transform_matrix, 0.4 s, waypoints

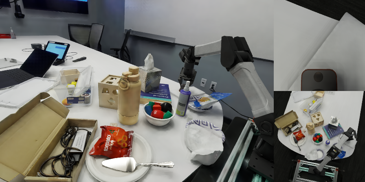R 466 -292 56, 18 -47 -87, -94 -33 -1, 43. Camera 74 569 429, 62 -65 -44, -70 -71 7
matrix: 0.278 -0.944 0.176 0.466 -0.820 -0.329 -0.469 -0.292 0.501 -0.014 -0.866 0.056; gripper: 0.043

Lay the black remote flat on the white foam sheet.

matrix: 0.246 -0.959 0.140 0.462 -0.828 -0.283 -0.484 -0.305 0.503 0.003 -0.864 0.042; gripper: 0.035
